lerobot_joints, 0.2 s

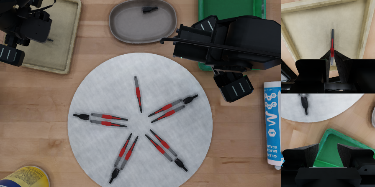R joints -14 98 70 -66 5 140, 84 -189 80, 5 -10 -99, 90 44 0, 44. L joints 45 90 51 -51 0 61, 171 283 35, -1 1 -100, -95 30 1, 8. Camera -2 -15 704, 2 1 -100, -1 -100 -1
{"right_j1.pos": -14.0, "right_j2.pos": 98.5, "right_j3.pos": 70.3, "right_j4.pos": -66.3, "right_j5.pos": 4.8, "right_j6.pos": 139.8, "right_grip.pos": 55, "left_j1.pos": 44.8, "left_j2.pos": 90.4, "left_j3.pos": 50.9, "left_j4.pos": -50.6, "left_j5.pos": 0.1, "left_j6.pos": 60.9, "left_grip.pos": 10}

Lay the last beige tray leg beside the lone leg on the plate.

{"right_j1.pos": -28.6, "right_j2.pos": 92.7, "right_j3.pos": 67.0, "right_j4.pos": -65.4, "right_j5.pos": 3.0, "right_j6.pos": 124.8, "right_grip.pos": 57, "left_j1.pos": 44.8, "left_j2.pos": 88.7, "left_j3.pos": 53.2, "left_j4.pos": -54.5, "left_j5.pos": 0.1, "left_j6.pos": 60.8, "left_grip.pos": 0}
